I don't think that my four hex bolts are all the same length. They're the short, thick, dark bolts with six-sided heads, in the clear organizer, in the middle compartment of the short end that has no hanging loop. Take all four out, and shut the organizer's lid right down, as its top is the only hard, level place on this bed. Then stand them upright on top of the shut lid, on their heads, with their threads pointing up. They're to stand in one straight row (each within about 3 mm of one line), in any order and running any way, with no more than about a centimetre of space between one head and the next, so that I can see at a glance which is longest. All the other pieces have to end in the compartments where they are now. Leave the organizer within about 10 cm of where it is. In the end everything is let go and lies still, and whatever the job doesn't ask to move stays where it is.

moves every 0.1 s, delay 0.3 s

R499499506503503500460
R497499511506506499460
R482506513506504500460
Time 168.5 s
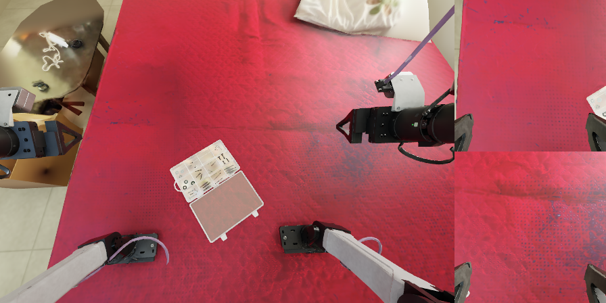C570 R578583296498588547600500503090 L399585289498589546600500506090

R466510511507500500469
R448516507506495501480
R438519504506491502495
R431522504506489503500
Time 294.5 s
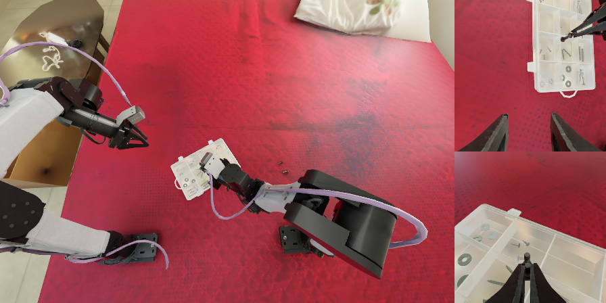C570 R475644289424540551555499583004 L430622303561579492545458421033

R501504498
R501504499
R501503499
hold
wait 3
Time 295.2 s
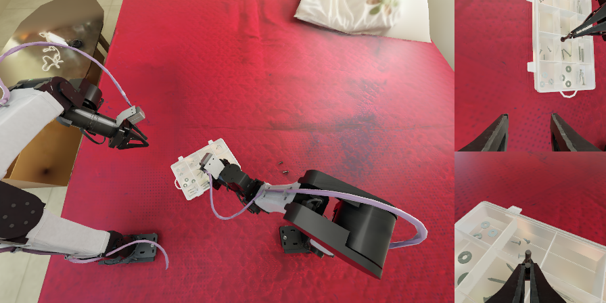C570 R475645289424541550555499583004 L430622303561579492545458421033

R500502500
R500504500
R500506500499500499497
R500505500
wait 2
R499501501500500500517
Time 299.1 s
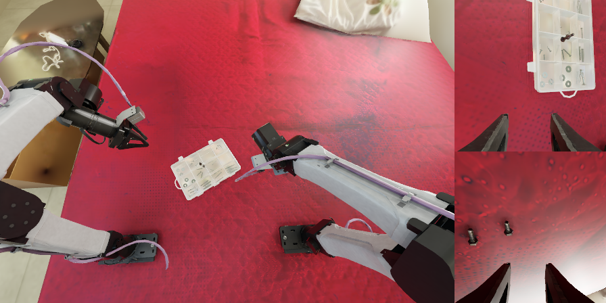C570 R551646294537588528474481595027 L430622303561579492545458421033

R506499496496498496500
R508498495496499496500
R508499494496499496500
R508499494496499496500
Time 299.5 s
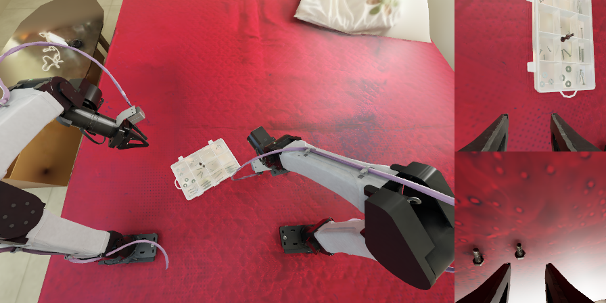C570 R551651294541588523473487596027 L430622303561579492545458421033

R508499494495499496500
R507499493495499496500
R506499494496499497500
R505500495497499498500
R503500497
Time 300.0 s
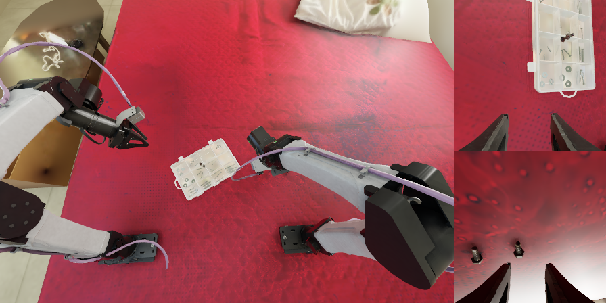C570 R552650294542588522472489595027 L430622303561579492545458421033

R502500498
hold
hold
hold
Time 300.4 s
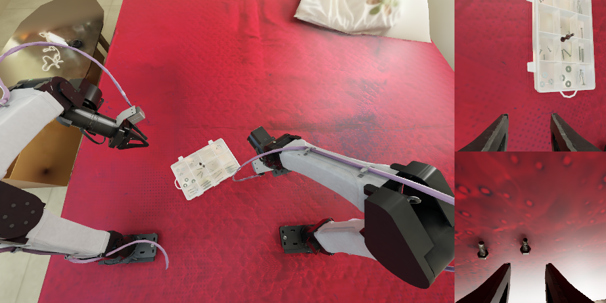C570 R553650292543588520471492595027 L430622303561579492545458421033

R500504501499501499500
R500508502498501499500
R500514502496501497500
R500517502495501497500
R498514503496500498500
R498511502497500498500
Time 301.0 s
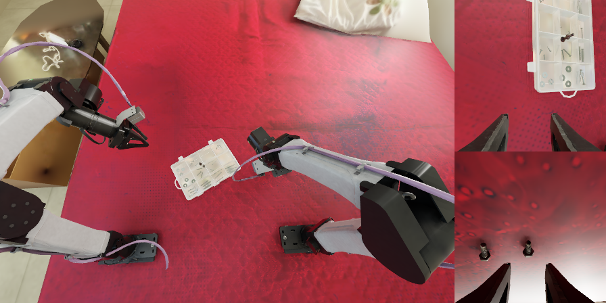C570 R554652292545587517471496596027 L430622303561579492545458421033

R497505503
R497502503
R497501503
R497501502
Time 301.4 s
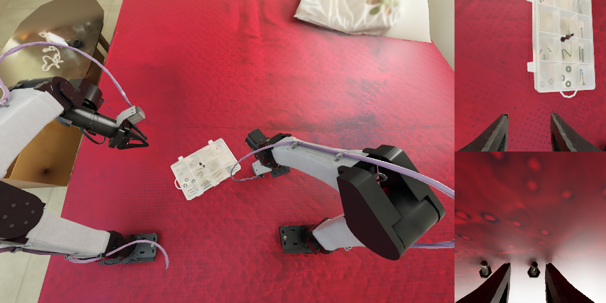C570 R554657292548587513472502596027 L430622303561579492545458421033

R497501502
R497501502
R498501502
R498501502
R499501501
hold
R499501500501500501473
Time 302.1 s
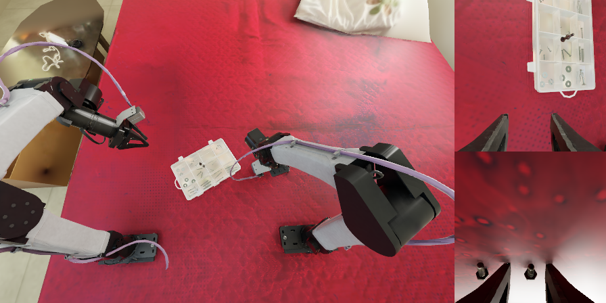C570 R554657292548587513471502596027 L430622303561579492545458421033

R499501500501501501473
R500501500500501501491
hold
hold
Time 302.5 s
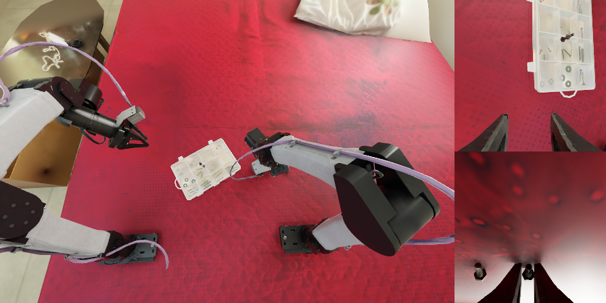C570 R554657293548587514471501596003 L430622303561579492545458421033

hold
R498497492497498503498
R497493485493496505498
R494479479493499513498
R493466473493501520498
R481452478499510530498
R469447484502517538498
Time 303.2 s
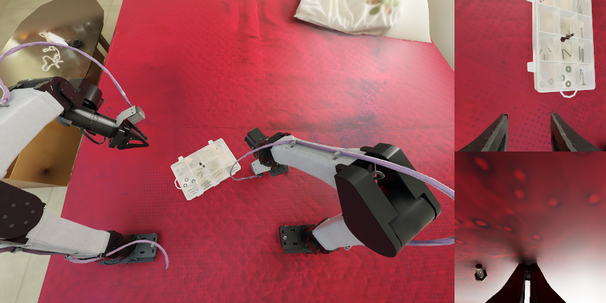C570 R552656291544589512471502596003 L430622303561579492545458421033

R447455494501520542498
R429461506500521545498
R416468513500521547498
R411471516501521548498
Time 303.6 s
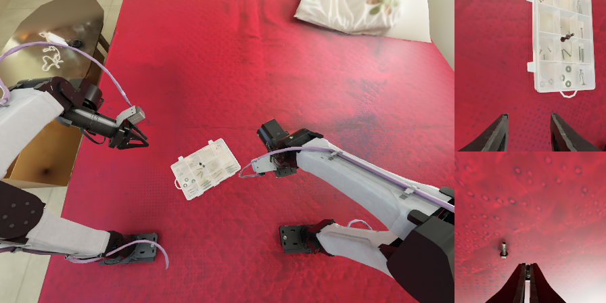C570 R543639289509599513488488599003 L430622303561579492545458421033

R409468519504521550498
R407461524507522553498
R410452526511524555498
R414444524515525557498
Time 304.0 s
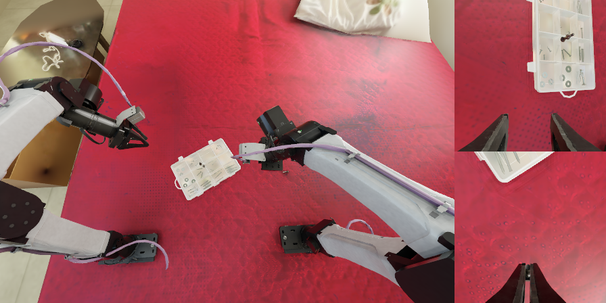C570 R523634292476596515511487599003 L430622303561579492545458421033

R421440514517522557498
R427437506519519556498
R436444495518513551498
R444449490518509547498
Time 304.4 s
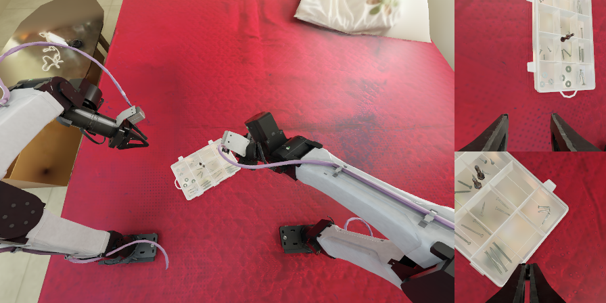C570 R500629296443575533539489592003 L430622303561579492545458421033

R458451495518509544498
R470455501518510542498
R484489502511509528498
R493518497505507516498
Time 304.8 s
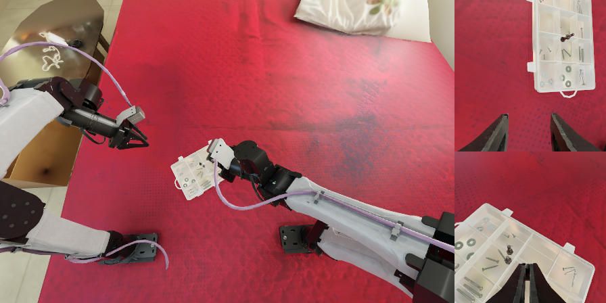C570 R483625289424547545548495587003 L430622303561579492545458421033

R498529494500505507498
R500528493499503502498
R497503498502502505498
R495487502504501508498
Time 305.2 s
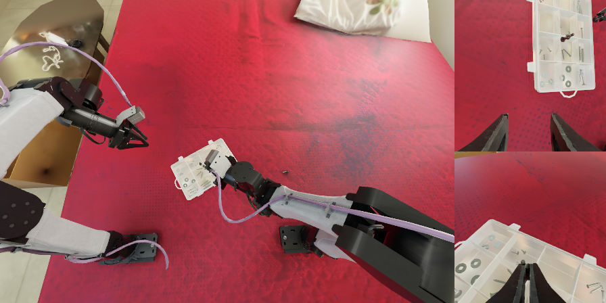C570 R481638286423540550554499584003 L430622303561579492545458421033

R495480503505501509498
R496482502504501508498
R497484502504501507498
R497486501503501506498
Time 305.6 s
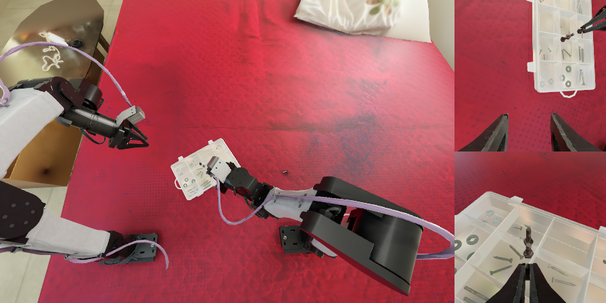C570 R481643286424542550555499584003 L430622303561579492545458421033

R497487501503501505498
R497489501503500504498
R498492501502500503498
R500495501
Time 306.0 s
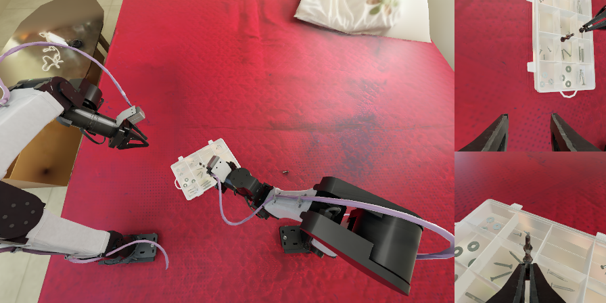C570 R480641286423538551555500583003 L430622303561579492545458421033

R500498500
hold
hold
hold
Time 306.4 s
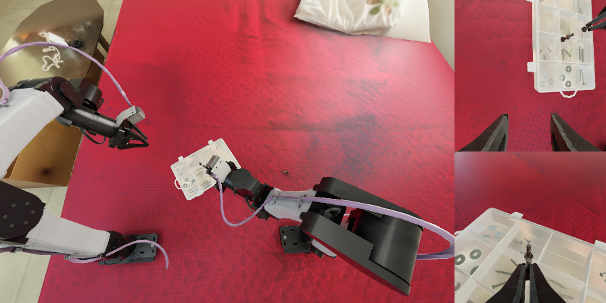C570 R480639286422535552555500583003 L430622303561579492545458421033

R499503501499500499498
R497507502
R496512503498500497498
R495516504498500496498
R495515504498500496498
R495513504498500497498
R496509503
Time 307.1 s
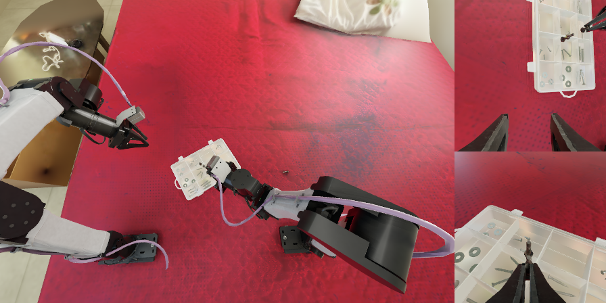C570 R480642286423537551555500583003 L430622303561579492545458421033

R497507503
R497504503
R497504502
R497504502
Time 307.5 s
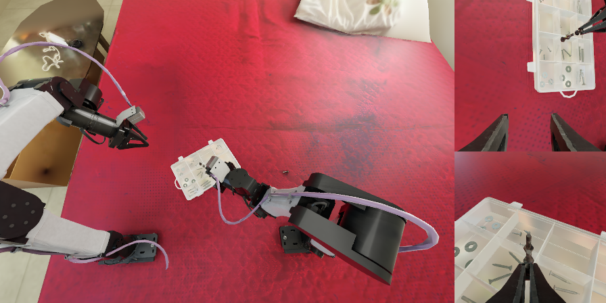C570 R479644286423539551555500583003 L430622303561579492545458421033

R497504502
R497504502
R499504501
R500504500
R501502500
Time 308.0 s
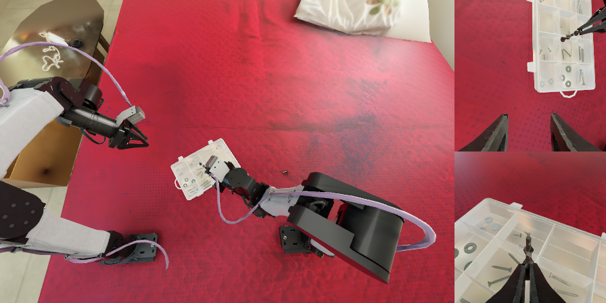C570 R479644287423539551555500583003 L430622303561579492545458421033

hold
hold
hold
hold
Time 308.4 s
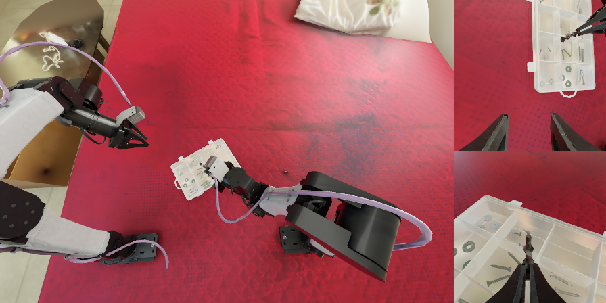C570 R479645287424540551555500583003 L430622303561579492545458421033

hold
R499501500
R499503500
R499505500500500499498
R499504501
R499502501
hold
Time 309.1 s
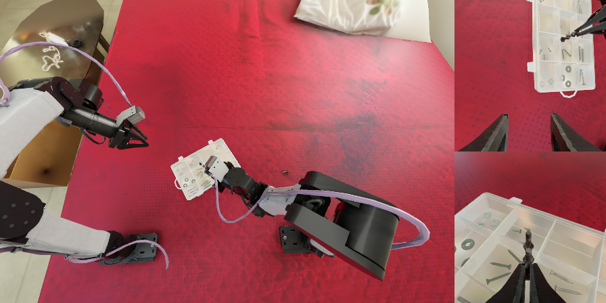C570 R479646287424541550555500583003 L430622303561579492545458421033

R500501500500500500518
R500501500500500499518
R500501500500500499512
hold
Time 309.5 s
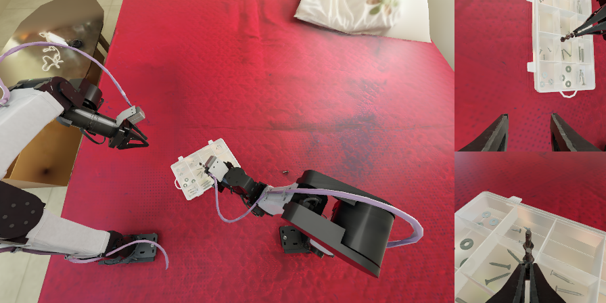C570 R479646287424541550555500583007 L430622303561579492545458421033

hold
hold
R504497497
R508494495501500501500
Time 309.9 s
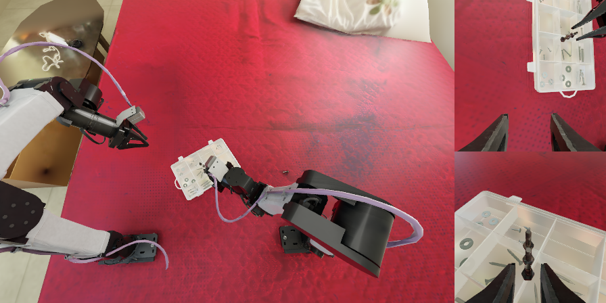C570 R479647287424542550555500583020 L430622303561579492545458421033

R518500485498497497500
R526504475496495493500
R549524449487485478508
R569545426478476464508
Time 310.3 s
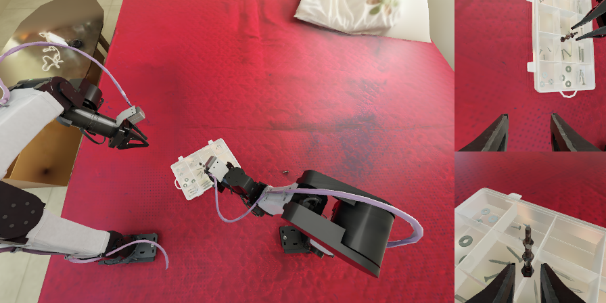C570 R480648286425543550555500583020 L430622303561579492545458421033

R583538431478472459505
R592530442479472456500
R592512467486478456500
R585493484492480459500
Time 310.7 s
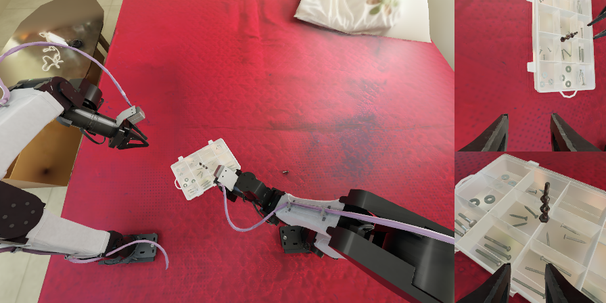C570 R493648273428560535542498591027 L430622303561579492545458421033

R576478501497483461500
R572477507500484460500
R573487505500486456500
R574491506501488454500
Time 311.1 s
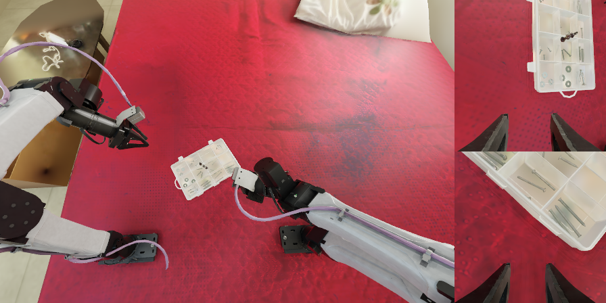C570 R515643275451583525530489595027 L430622303561579492545458421033

R573493508503491453500
R572492510505493453500
R567492510507494456500
R562492510508496459500
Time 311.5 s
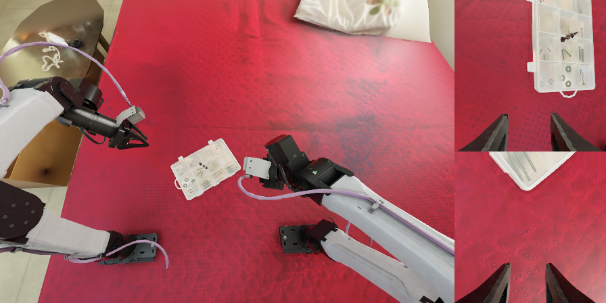C570 R533636283484595528514475596027 L430622303561579492545458421033

R551500501504496466500
R542507494500497473500
R532523487491498477500
R526536482483498479500
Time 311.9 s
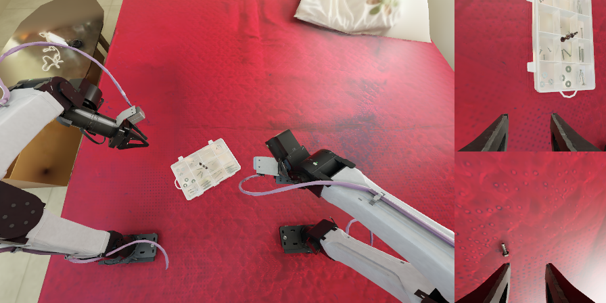C570 R549634287518592536498464593027 L430622303561579492545458421033

R518540484480498482500
R513536487480499485500
R509524490485499489500
R507514494490499492500
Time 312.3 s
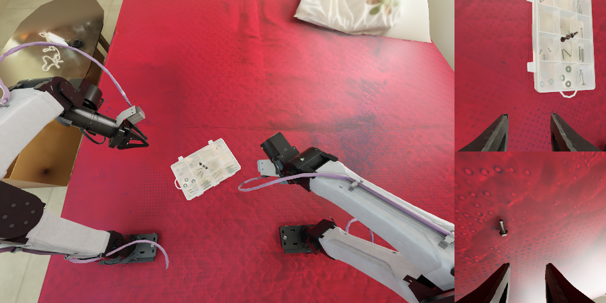C570 R555645285537590524490478597027 L430622303561579492545458421033

R505503496495499495500
R505499496496499497500
R506498495497499497500
R506498494497499497500
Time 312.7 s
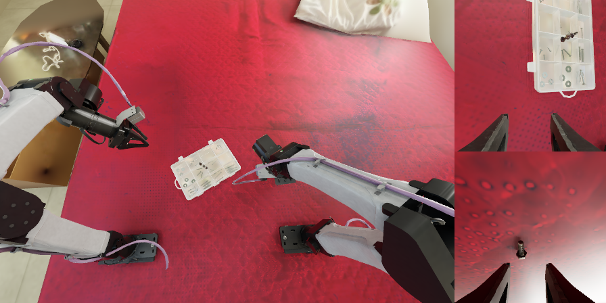C570 R556651284542589516489487599027 L430622303561579492545458421033

R506498493496499497500
R506498493496499497500
R506499493496499497500
R506499494497500497500
R504499495
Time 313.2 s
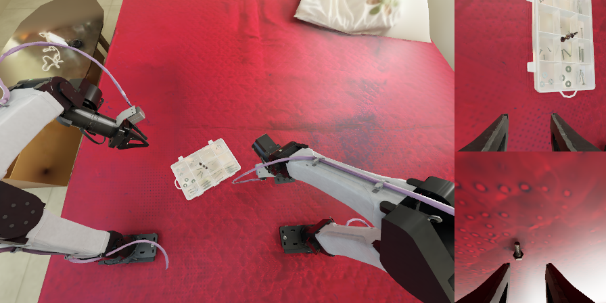C570 R556651284542589516488488599027 L430622303561579492545458421033

R503499497
R502500498
R500500500
hold
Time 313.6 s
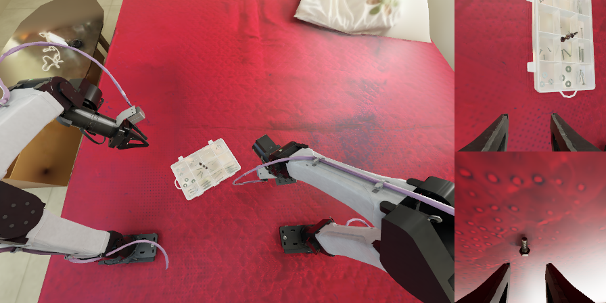C570 R557650283544589514487491599027 L430622303561579492545458421033

hold
R499504502499501500500
R499508503497502499500
R499514503495501497500
R499517501493501496500
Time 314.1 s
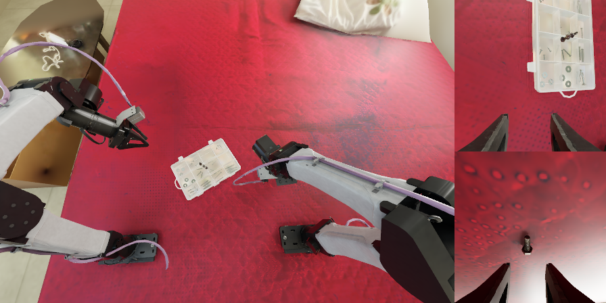C570 R557650283545588514487491599027 L430622303561579492545458421033

R500515499494500497500
R500511498496500498500
R499506499
R498503500
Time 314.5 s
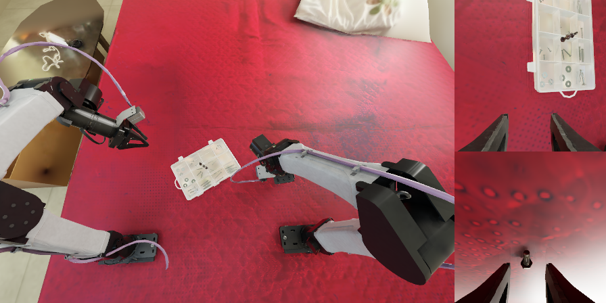C570 R557655283549587507488500599027 L430622303561579492545458421033

R498502501
R498501501
R498501501
R498501501
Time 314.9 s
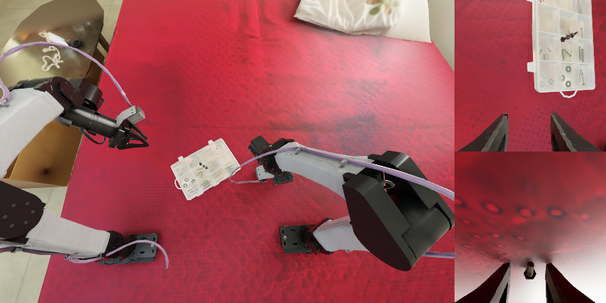C570 R557656283550587505488501599027 L430622303561579492545458421033

R498501501
R498501501
R499501500
hold
R499501500500500500473
R499501499500500500473
R500501499500500500491
hold
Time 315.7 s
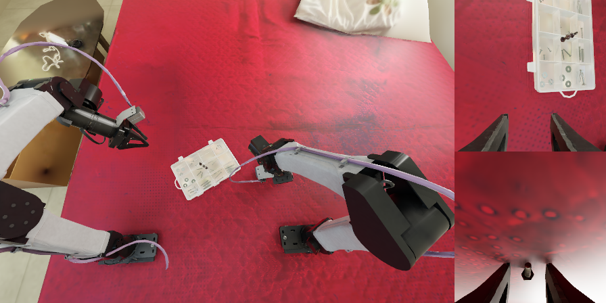C570 R557656283550587506488501599010 L430622303561579492545458421033

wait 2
R499496493497499503497
R498491486494496506497
R493477481496499516497
R490463477499501524497
R474450486506510536497
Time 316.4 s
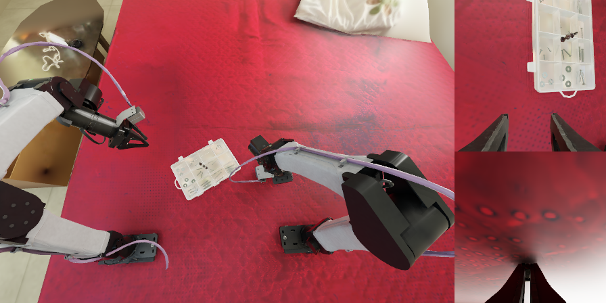C570 R557657283548587505488501599004 L430622303561579492545458421033

R459447495510517544497
R436456506508518548497
R417461517507518550497
R405465525507518552497
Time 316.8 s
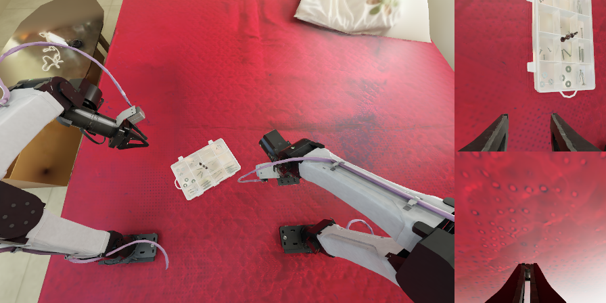C570 R551642281520597512496488599004 L430622303561579492545458421033

R399464530509518554497
R398456533512519556497
R398447537516520559497
R405443529518519559497
